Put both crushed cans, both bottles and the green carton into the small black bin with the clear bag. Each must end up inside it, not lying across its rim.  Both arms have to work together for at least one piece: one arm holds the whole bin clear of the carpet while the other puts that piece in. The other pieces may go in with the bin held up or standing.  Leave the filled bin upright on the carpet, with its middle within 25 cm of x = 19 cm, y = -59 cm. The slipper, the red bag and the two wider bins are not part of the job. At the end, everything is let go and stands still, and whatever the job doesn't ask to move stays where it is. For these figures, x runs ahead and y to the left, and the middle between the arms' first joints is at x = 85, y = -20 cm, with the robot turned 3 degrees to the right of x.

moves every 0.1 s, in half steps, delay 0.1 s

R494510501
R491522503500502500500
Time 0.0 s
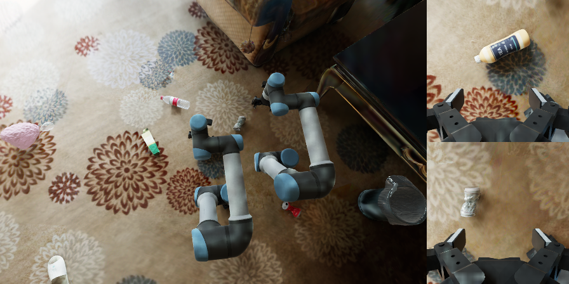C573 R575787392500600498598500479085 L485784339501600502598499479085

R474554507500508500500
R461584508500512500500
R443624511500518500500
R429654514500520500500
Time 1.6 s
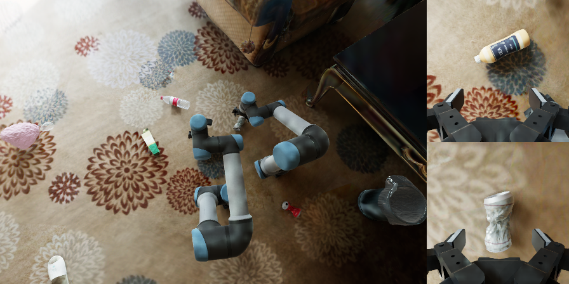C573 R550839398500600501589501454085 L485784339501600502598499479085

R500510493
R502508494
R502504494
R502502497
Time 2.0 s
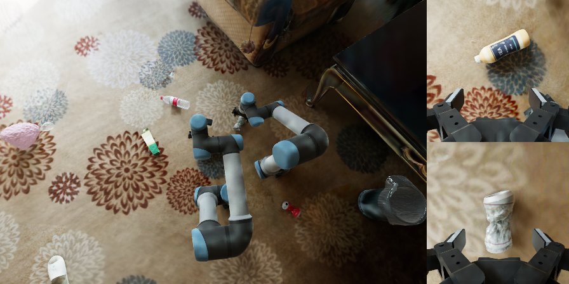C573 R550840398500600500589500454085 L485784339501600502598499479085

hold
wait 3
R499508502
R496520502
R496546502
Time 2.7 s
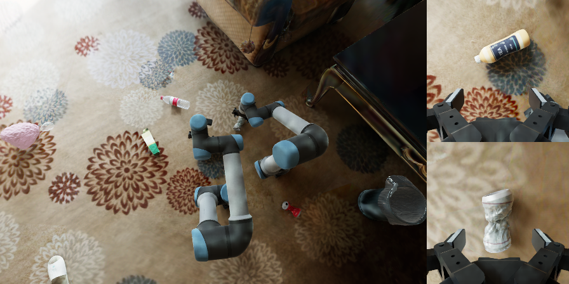C573 R550841397500600500589500454085 L485784339501600502598499479085

R496572502
R497586501500500500494
R497592501500500500494
R498580499500500500493
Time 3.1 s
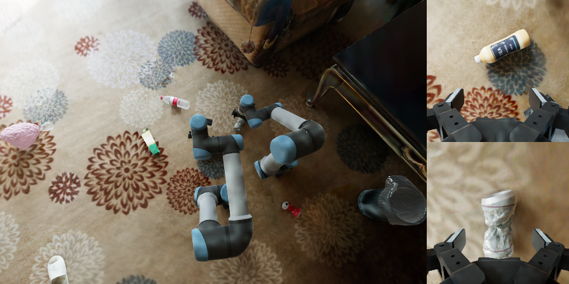C573 R549848398500600500589500454085 L485784339501600502598499479085

R498568499
R500546500500500500490
R500528500500500500491
R500514500500500500480
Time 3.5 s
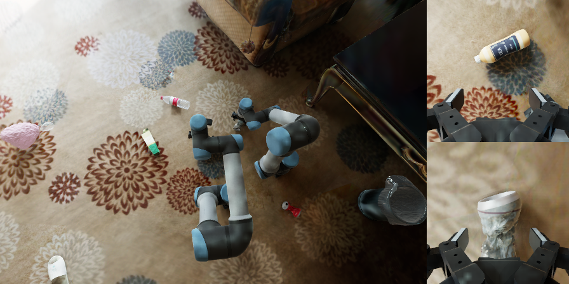C573 R549856398500600500589500454078 L485784339501600502598499479085

R500506500500500500480
R500502500500500500460
R500500500500500500460
R500498500500500500460
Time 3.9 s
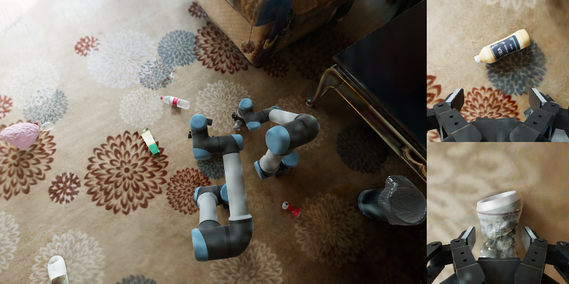C573 R549857398500600500589500454059 L485784339501600502598499479085

R500496500500500500460
R500498500500500500460
R500498500500500500460
R500498500500500500460
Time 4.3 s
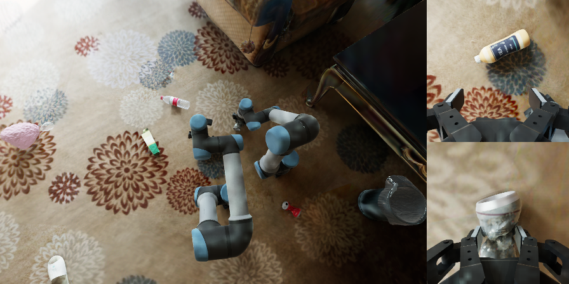C573 R549857398500600500589500454042 L485784339501600502598499479085

R500498500500500500460
R500484500
R499472502
R500442493
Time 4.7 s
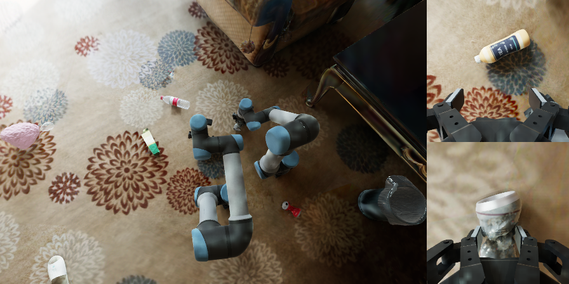C573 R549856397500600499589499454042 L485784339501600502598499479085

R500418486502496501490
R507402445501490498490
R513392406502482497490
R519398363503474495490
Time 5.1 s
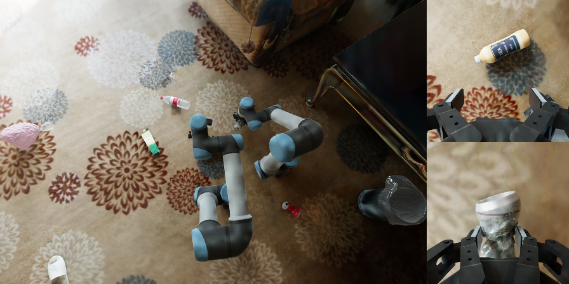C573 R550848395501600499589499455042 L485784339501600502598499479085

R525406328503466495490
R531420304504462493490
R536430292504458493490
R540438286504456493490
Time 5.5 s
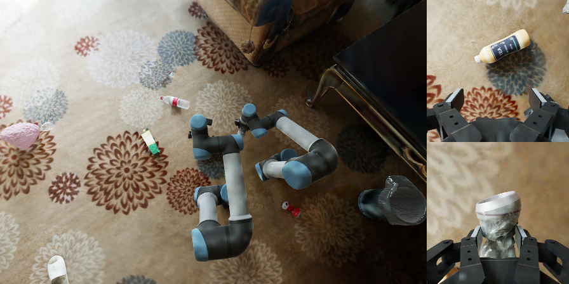C573 R552836376503600501594498467042 L485784339501600502598499479085

R544442283504454493490
R549444284504452493490
R551446283507452493490
R559446286507450493490
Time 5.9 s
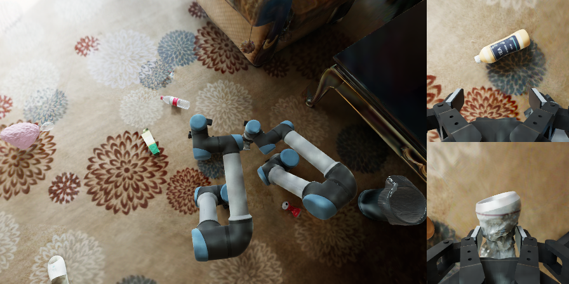C573 R557829350505600504599495485042 L485784339501600502598499479085

R564444289507448493490
R574444296507446493490
R582442303506444494490
R591442314506442494490
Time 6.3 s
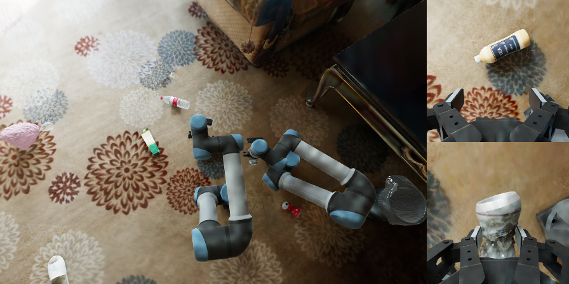C573 R564822324507599507600492506042 L485784339501600502598499479085

R599440324505442496490
R611442336503440495490
R618442346500440496490
R630442358500438496490
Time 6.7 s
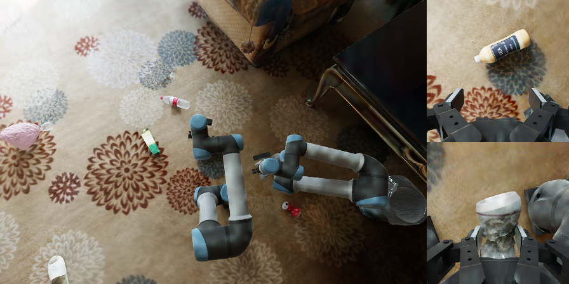C573 R575816302508599511595489530042 L485784339501600502598499479085

R638444367498438496490
R647444378496436495490
R654446387495438497490
R660448399493438496490
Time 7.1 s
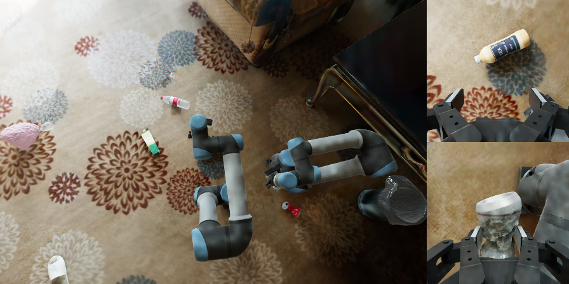C573 R591809286507599512584488553042 L485784339501600502598499479085

R666450409493438496490
R671452420493438496490
R675452427492440497490
R683454434492440497490
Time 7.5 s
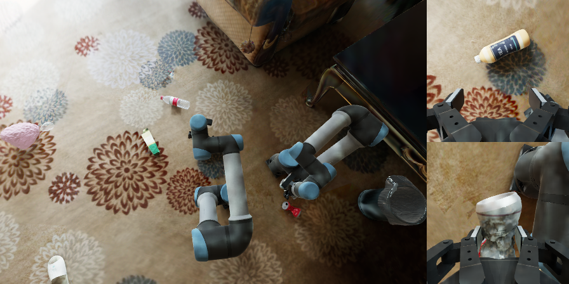C573 R611803274505599511567488573042 L485784339501600502598499479085

R685454441492440497490
R693454448492440497490
R700454452492440497490
R707456460491442496490
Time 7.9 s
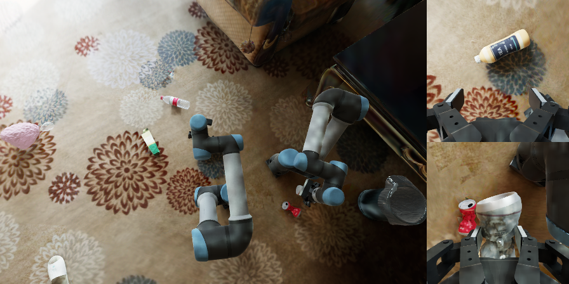C573 R632798267504599510546490588042 L485784339501600502598499479085

R714456464491442496490
R719458470491442496490
R724458473492442497490
R729460476492444497490
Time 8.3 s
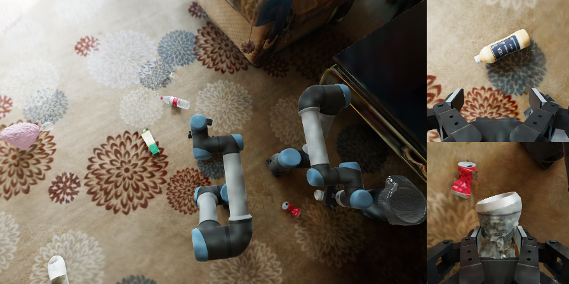C573 R657793262503600507523493597042 L485784339501600502598499479085

R732462480494446498490
R733464481494448498490
R735468482493448500490
R737470483493450500490
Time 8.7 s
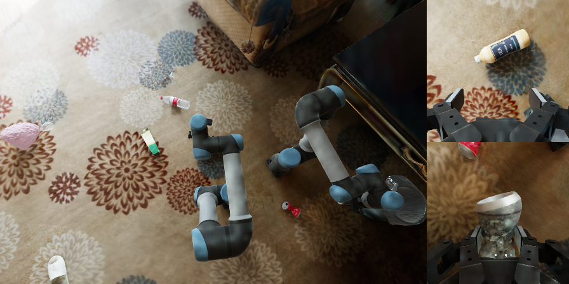C573 R684789259502600505500495600042 L485784339501600502598499479085

R737472483494450501490
R737476483496452500490
R738480485496454500490
R737486486496456500490
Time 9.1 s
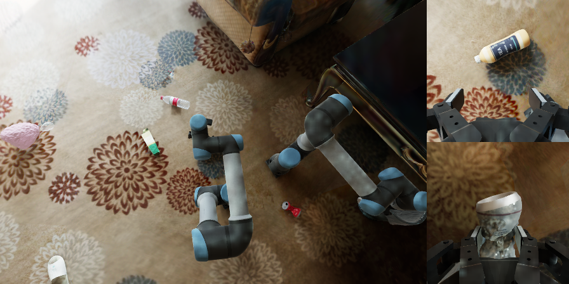C573 R711785257500600503480497598042 L485784339501600502598499479085

R737490486496456500490
R734496487496458500490
R729500488496458500490
R706504490497464501490
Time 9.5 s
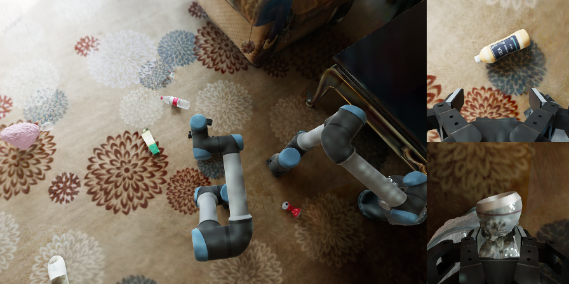C573 R739783256500600502462498593042 L485784339501600502598499479085

R684508492497468501490
R642508494498476499490
R606508497498482499490
R570506498498488499490
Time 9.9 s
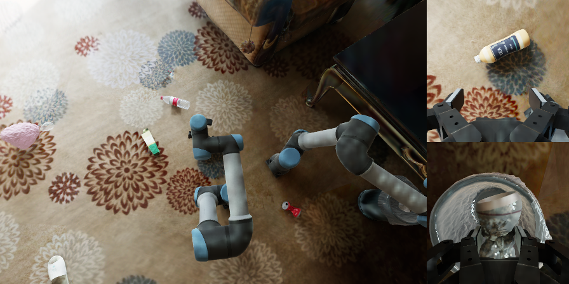C573 R761784254500600501450499587042 L485784339501600502598499479085

R542504498500492500490
R524504499
R513502499
R508502498
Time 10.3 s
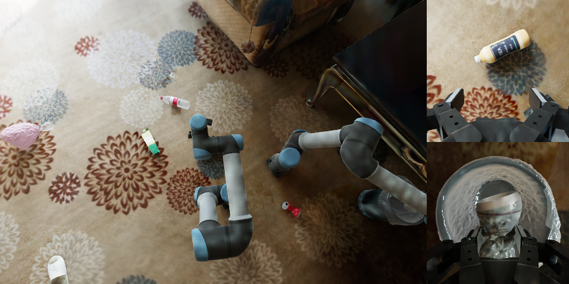C573 R767784254500600500447500585042 L485784339501600502598499479085

R506502499
R504502500
hold
hold
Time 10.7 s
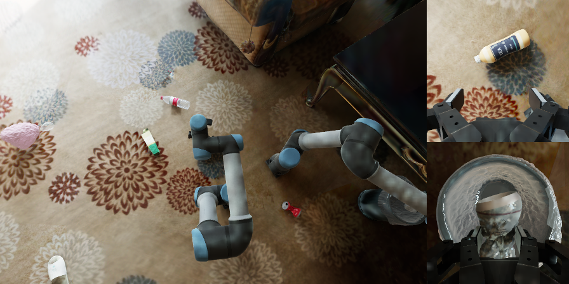C573 R768785254500600500446499584042 L485784339501600502598499479085

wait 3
R503512502
R508524503
R507566504
R507604504
R501648506
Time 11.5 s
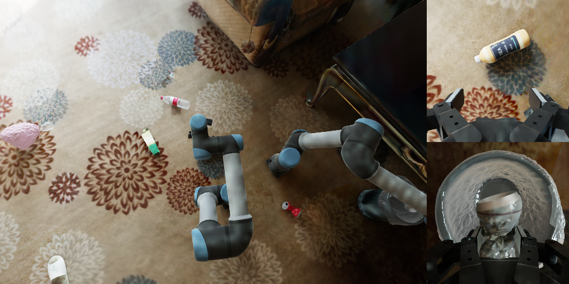C573 R769787254500600500446500584042 L485784339501600502598499479085

R496682507503502502490
R491700511507502504490
R486710515510500506490
R482708517512500508490
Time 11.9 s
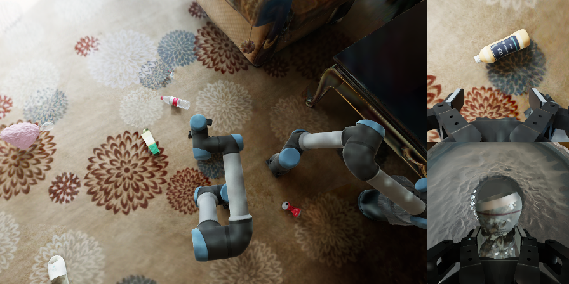C573 R769807255500600501446499584042 L485784339501600502598499479085

R479704518513500509490
R478688516513500509490
R478674516512500510490
R479652515512500510490
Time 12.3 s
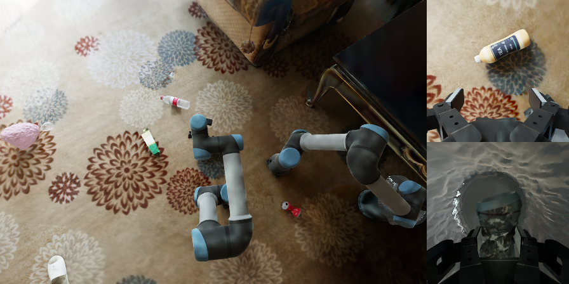C573 R768830257497600506446493584042 L485784339501600502598499479085

R480634513512502510490
R481608511512502508490
R483586508510502506490
R487558506507500504490
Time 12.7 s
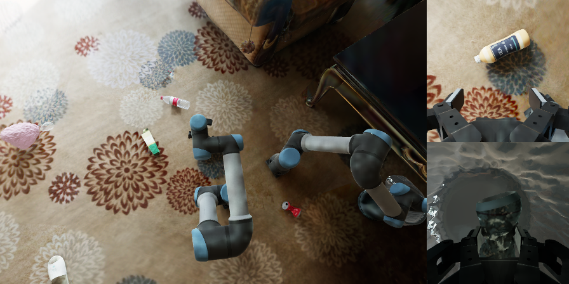C573 R766847259493599511447487584042 L485784339501600502598499479085

R489536502
R492522502502500501516
R493512500502500501516
R494508498502500501516
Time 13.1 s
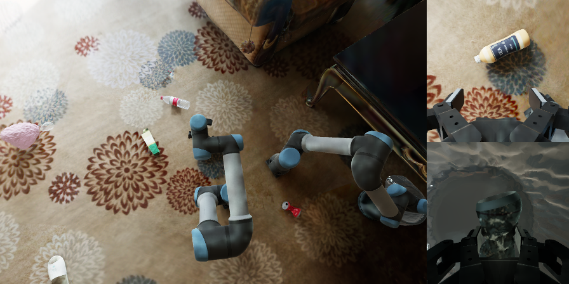C573 R765852260492599513447485583042 L485784339501600502598499479085

R494504498502500501516
R496502500502500501515
hold
hold
